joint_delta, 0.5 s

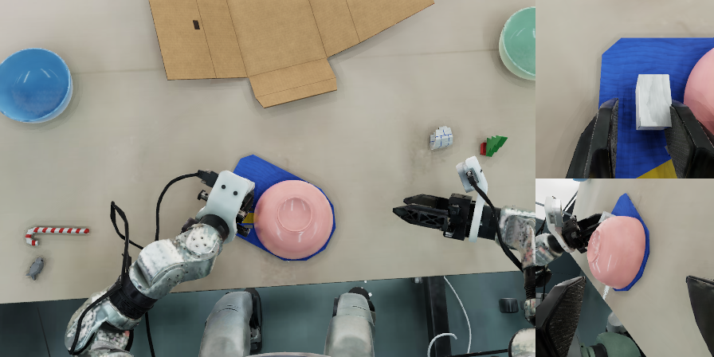R joints -26 -75 23 22 78 55 68, 252 -205 85, 31 87 -38, 31 -47 -83, 71. L joints -32 41 -32 -23 -70 54 36, 306 46 20, 67 -38 -64, -49 -87 0, 29. Camera 140 12 826, 22 -1 -98, -5 -100 0

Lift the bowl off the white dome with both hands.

R482556556322194152478509 L582636618351401519457508
